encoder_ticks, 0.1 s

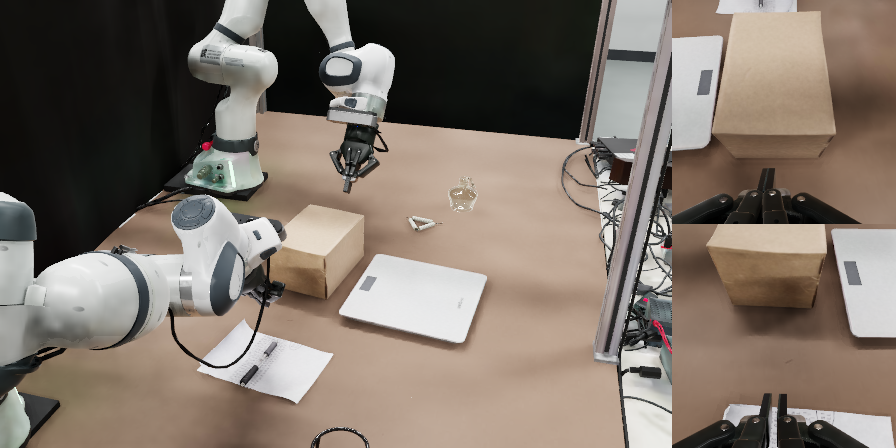R joints -49 67 72 -144 -99 154 12, 335 -136 99, 6 58 -81, 99 -10 0, 7. L joints 83 32 -95 -154 -6 154 92, 381 307 145, -9 -57 -82, -99 15 0, 0. Camera 779 -1181 852, -24 85 -46, 96 28 0
1489,2816,2871,414,922,3797,2185,7,2988,2411,972,290,1979,3802,3099,0

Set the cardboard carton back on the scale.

1568,2817,2903,461,920,3766,2268,0,2988,2411,972,290,1979,3802,3099,0
